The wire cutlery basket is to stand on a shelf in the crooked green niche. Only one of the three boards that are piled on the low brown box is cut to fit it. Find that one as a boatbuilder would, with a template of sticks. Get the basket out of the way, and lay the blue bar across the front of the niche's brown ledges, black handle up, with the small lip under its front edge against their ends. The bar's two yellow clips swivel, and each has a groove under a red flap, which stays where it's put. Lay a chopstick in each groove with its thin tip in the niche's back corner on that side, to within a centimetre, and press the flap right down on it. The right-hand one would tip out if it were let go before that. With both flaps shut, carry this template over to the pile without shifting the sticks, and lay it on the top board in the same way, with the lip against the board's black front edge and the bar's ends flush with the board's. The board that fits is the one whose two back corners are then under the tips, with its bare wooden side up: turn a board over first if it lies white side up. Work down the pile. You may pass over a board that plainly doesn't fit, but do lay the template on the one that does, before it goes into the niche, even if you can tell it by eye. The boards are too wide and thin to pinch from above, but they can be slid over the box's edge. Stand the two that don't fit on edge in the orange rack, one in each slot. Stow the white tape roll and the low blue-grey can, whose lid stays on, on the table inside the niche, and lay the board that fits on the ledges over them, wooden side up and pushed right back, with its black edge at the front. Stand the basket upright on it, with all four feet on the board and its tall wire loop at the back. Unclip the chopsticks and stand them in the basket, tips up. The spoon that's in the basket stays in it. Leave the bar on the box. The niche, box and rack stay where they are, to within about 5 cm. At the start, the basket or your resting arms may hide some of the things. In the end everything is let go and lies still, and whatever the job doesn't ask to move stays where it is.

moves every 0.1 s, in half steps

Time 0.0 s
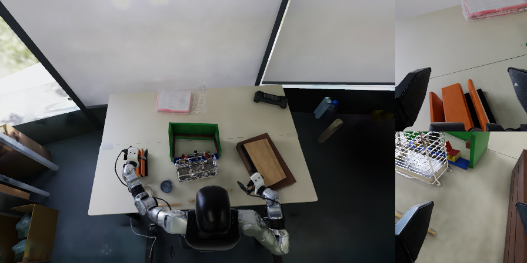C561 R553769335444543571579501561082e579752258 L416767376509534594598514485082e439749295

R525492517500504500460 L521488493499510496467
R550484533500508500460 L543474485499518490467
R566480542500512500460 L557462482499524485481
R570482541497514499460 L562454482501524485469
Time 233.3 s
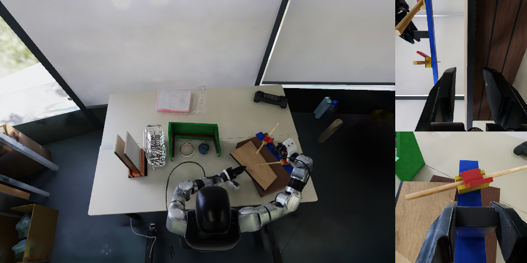C561 R592748367454549574584497554032e588731295 L560777348593501538499600501028e480754313

L518484515
L517484513
L514486510
L509486507503500497471
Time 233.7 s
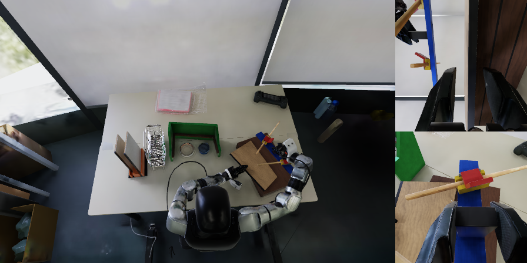C561 R592748367454549574584497554032e588731295 L562777349593501538499600501021e484754313

L505486507503500497471
L504484505503500497485
L504488505502500499494
L506488504502500499494
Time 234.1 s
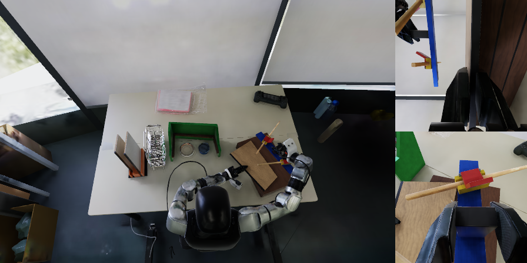C561 R592748367454549574584497554032e588731295 L562777350592500538500600501006e484754313

L506488504502500499494
L506488504
L506488504
L506488504
L505488502
L505488502
L503488503
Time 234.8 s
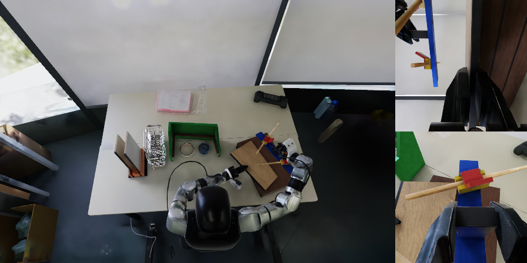C561 R592748367454549574584497554032e588731295 L562777350592500538499600500006e484753313

L503490503
L503490503
L501490504
L503490503
L503490503
L503490503
L503490503
L494466500
L484444497
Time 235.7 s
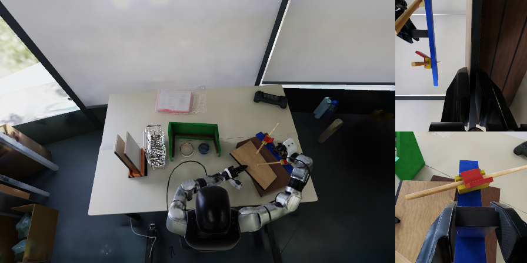C561 R592748367454549574584497554032e588731295 L560776350592502539498600500006e481753314

L467432480
L458430466504502492494
L454436459504502492494
L452442455504500492494
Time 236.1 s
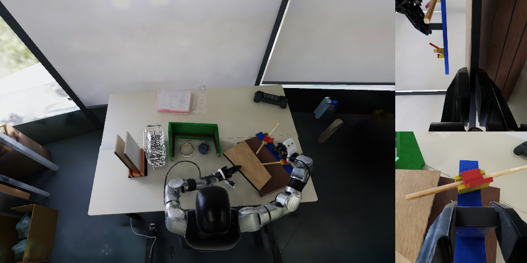C561 R592748367454549574584497554032e588731295 L551769346592503540497600499006e467751315

L449444452501500491494
L448448457504500492494
L444450463504494492494
L439452467504490492494
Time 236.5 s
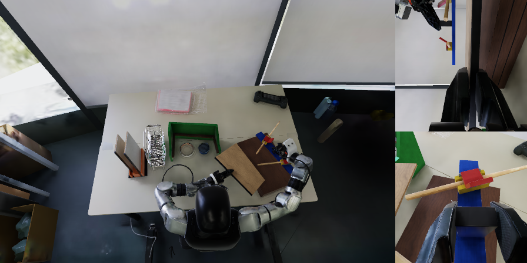C561 R592748367454549574584497554032e588731295 L539764340590504544497600497006e455750311

L456460478506492494494
L457462488506488494494
L449468495506480494494e464506464
R487520481495490504490 L439474507505470496494e464510460
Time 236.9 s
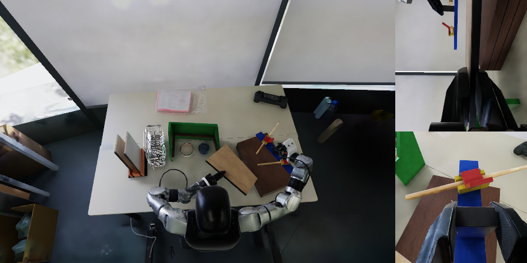C561 R592748367454549574584497554032e588732295 L529762338584505554498600495006e447750306

R471538461493482509490 L443470514509470495494
R470534464494482508490 L462470513511478494494
R463526467500478511490 L460478519509476497494
R459528464500476511490 L457480522508472497494
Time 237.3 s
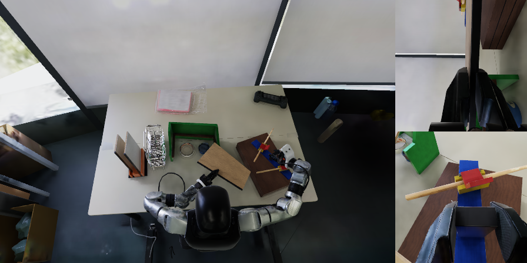C561 R587756359445551566578503563032e589735290 L521761340574504567498600495006e444751301

R466530463497480510490 L461482520508474497494
R466532463497480510490e503508478 L457482524508470497494
R463534462498478511490e503510478 L451486530508464497494
R472530470497484510490 L464484524508472497494
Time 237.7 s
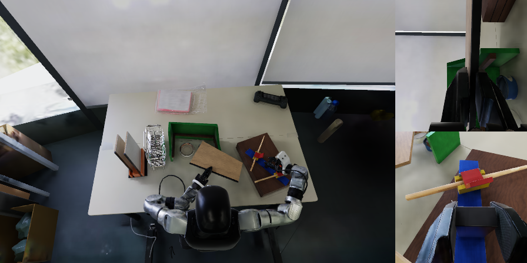C561 R582763352435550557570509571032e589737286 L513762345560506580498600494006e444754298

R482524485498490507490 L460484525508472497494
R492524494501496504490 L453486529508466497494
R494532496 L441488536508458497494
R499536496 L436488540508454499494
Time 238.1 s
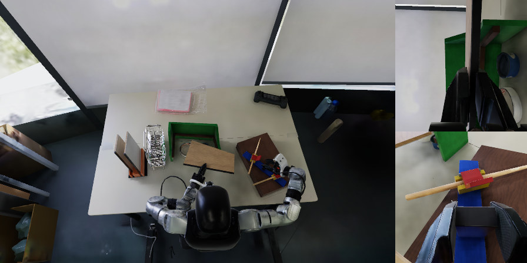C561 R580766351432548555567510574032e589739286 L505763350542506591500600494006e447757297

R503526497 L431490539509452501494e521524493
R503520497 L433490539509452501494e525524493
R502520495494502502527 L454484527509470501494
R501520496494502502527 L476478515511486500494
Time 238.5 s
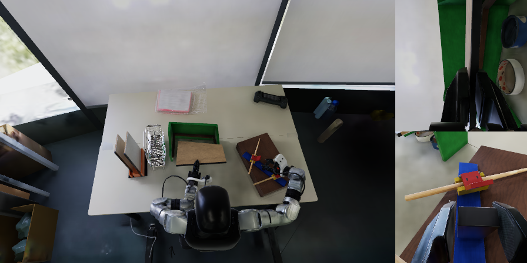C561 R580767352432547556567509574045e588740286 L496764355520507598500600493006e450760297

R500518494494502502522e502496499 L492480503509498501494
R501520491494502500500e501496497 L498480501508498499494
R500516494494502502500 L500482500508500499494
R500516494492502503500 L503482501510500499494
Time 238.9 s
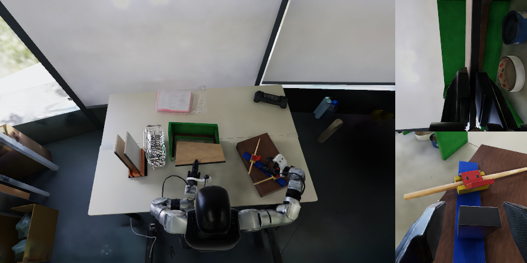C561 R580767352432548555566508575058e588739286 L495764355518507598500600493006e450760297

R500516494492502503500 L503480501510502499494
R502516493492502503500 L501482502508502499494
R504516492494504502500 L501484502508502499494
R502516493494504502500 L502484499506500500494
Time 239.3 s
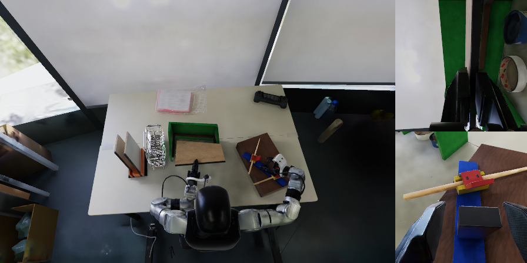C561 R580768352432548555566509574058e589739286 L495763355519506598499600494006e450760296

R502514493494502502500 L502484499508500499494
R512486485 L502484499508500499494
R525460476494504502500 L503482501510502499494
R524462477495504504500 L503482501508502499494
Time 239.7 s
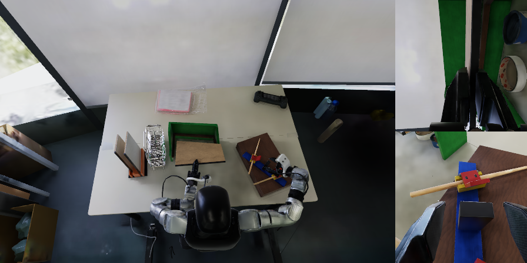C561 R583763350433549555567508574058e590736284 L495763355518506598499600494006e450760296

R509466478502512499489 L503484501508502499494
R506470475506520494489 L500486500506500500494e502508487
R498464475514526486480 L500484500506500498494e501510485
R493454487522528484485 L501478502510500499494
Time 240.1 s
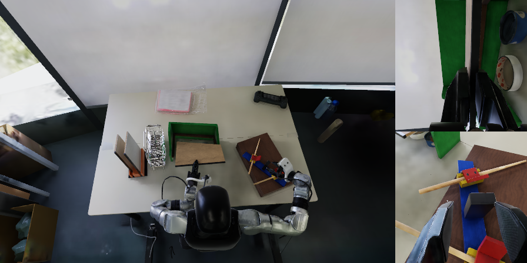C561 R584759344443552564575501566037e591731273 L495764355518508598500600492006e450761295

R495462491521532482490e495484425 L501476504513502500494
R501470491519536483500e489494434 L503480501509502501494
R505484490515540484500 L503482501508500499494
R509492488511542483500 L501482502508500499494e502506493
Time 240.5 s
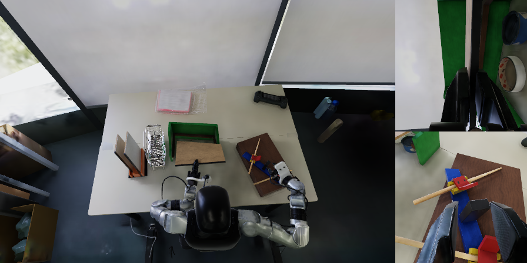C561 R583754343463549579586484549031e590730262 L495764355518507598500600493006e450761294

R510504488505544483500 L503482501510500499494e501506491
R514512485503546484500 L501480502508500499494
R517518483501546485500 L503480501508502499494
R519524481499546485500 L500480500508502499494
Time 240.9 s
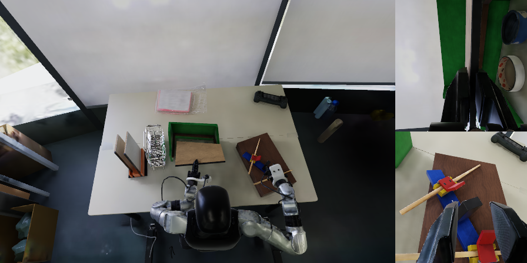C561 R583753343489546588593473526031e588732258 L495764355518507598499600493006e451762293

R519526481499546485500 L503480501510502499494
R520530480497548486500 L503482501508502499494
R518534479496548489500 L502484499508500499494
R519538476494548489500 L502486499506500500494
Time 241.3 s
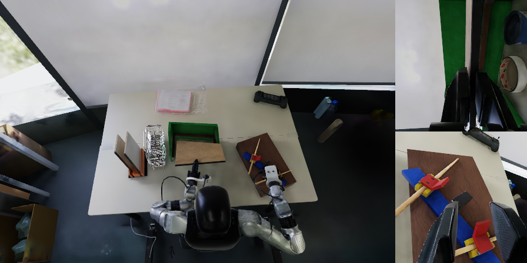C561 R584754342516542589593464500031e587735259 L495763355518506598500600494006e450762293

R519540476494548489500 L502484499508500499494
R517542477493548487500 L502484499508502499494e501504491
R517544475492548488500 L503482501508502499494
R514546474492546488500 L503480501508502499494
